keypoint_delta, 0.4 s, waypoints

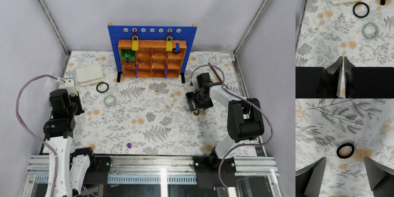R 282 946 473, -6 97 23, 97 1 24, 73. L -317 753 404, -13 56 82, 99 2 15, 4. Camera 981, 0 87 50, 100 0 0

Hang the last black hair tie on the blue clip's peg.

R500514503505501502495499502 L501500501493500499502500499
